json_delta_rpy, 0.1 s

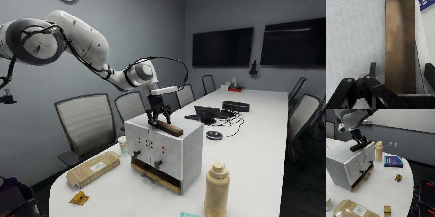R 694 -201 339, -12 -41 -90, -96 30 0, 74. Camera 64 -586 664, 81 50 -30, 51 -86 -3

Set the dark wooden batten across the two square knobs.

{"arm": {"grip": 0.38}}
